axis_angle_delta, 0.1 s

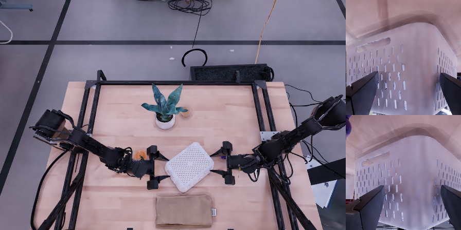R -85 -157 63, 4 84 -55, -100 4 -1, 55. L -103 36 62, 6 -83 -56, 100 7 1, 59. Camera -257 4 932, 42 1 -91, 1 -100 -1

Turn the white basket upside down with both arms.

right position: -0.1 0.1 -0.4; rotation: 0.06 0.85 -0.52 0.1; gripper: 5.0
left position: 0.1 -0.1 -0.4; rotation: -0.48 0.51 0.72 0.8; gripper: 5.5
